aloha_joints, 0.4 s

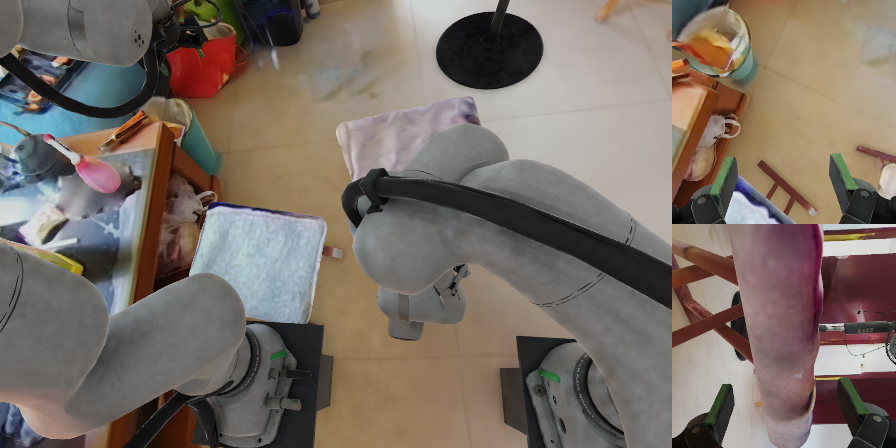R joints 54 74 8 -117 -118 81 97, 412 -30 260, 100 -9 -3, 3 1 100, 91. L joints 32 6 -16 -128 26 155 -36, 603 485 615, 33 25 -91, 54 -84 -4, 82. Camera 4 -5 1130, 37 20 -91, 8 -98 -18
[0.556, 0.110, -0.281, -2.230, 0.455, 2.702, -0.624, 0.90, 0.941, 1.283, 0.134, -2.041, -2.057, 1.405, 1.697, 1.00]

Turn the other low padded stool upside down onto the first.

[0.572, 0.203, -0.382, -2.157, 0.231, 2.720, -0.201, 0.90, 0.946, 1.301, 0.127, -2.035, -2.053, 1.375, 1.718, 1.00]
